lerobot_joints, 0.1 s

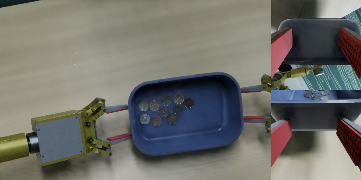R joints -93 91 -77 110 65 -93 77, 414 -235 83, 28 87 -40, 88 -7 47, 57. L joints -97 -85 120 -95 -68 60 -83, 434 23 82, 10 -93 -35, 88 -8 48, 57. Camera 187 62 952, 34 -8 -94, -23 -97 0
{"right_j1.pos": -92.5, "right_j2.pos": 91.3, "right_j3.pos": -76.7, "right_j4.pos": 109.9, "right_j5.pos": 65.5, "right_j6.pos": -92.7, "right_j7.pos": 76.6, "right_grip.pos": 68, "left_j1.pos": -97.5, "left_j2.pos": -85.1, "left_j3.pos": 120.0, "left_j4.pos": -94.9, "left_j5.pos": -68.1, "left_j6.pos": 59.6, "left_j7.pos": -83.5, "left_grip.pos": 68}

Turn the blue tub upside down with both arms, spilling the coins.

{"right_j1.pos": -95.0, "right_j2.pos": 92.3, "right_j3.pos": -74.0, "right_j4.pos": 106.5, "right_j5.pos": 72.7, "right_j6.pos": -91.6, "right_j7.pos": 57.4, "right_grip.pos": 68, "left_j1.pos": -90.8, "left_j2.pos": -84.9, "left_j3.pos": 114.8, "left_j4.pos": -94.5, "left_j5.pos": -78.8, "left_j6.pos": 58.5, "left_j7.pos": -59.0, "left_grip.pos": 68}
